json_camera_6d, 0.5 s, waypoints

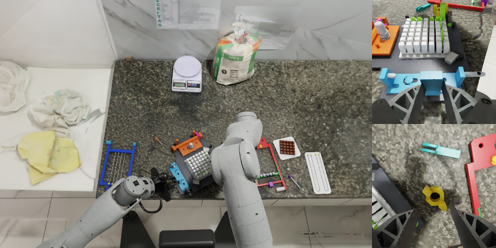R 217 135 1255, -2 47 88, 100 6 -1, 44. L -40 240 1214, 64 -1 77, 49 78 -40, 24. Camera 1236, 2 -47 -88
{"right": {"position": [0.217, 0.135, 1.255], "rotation": [0.052, -0.879, 0.475, 0.998, 0.055, -0.008], "gripper": 0.044}, "left": {"position": [-0.040, 0.240, 1.214], "rotation": [0.596, -0.629, -0.499, 0.486, 0.778, -0.399], "gripper": 0.024}}

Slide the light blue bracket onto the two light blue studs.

{"right": {"position": [0.217, 0.135, 1.256], "rotation": [0.052, -0.879, 0.475, 0.998, 0.054, -0.008], "gripper": 0.045}, "left": {"position": [-0.044, 0.236, 1.216], "rotation": [0.595, -0.630, -0.498, 0.488, 0.776, -0.399], "gripper": 0.012}}
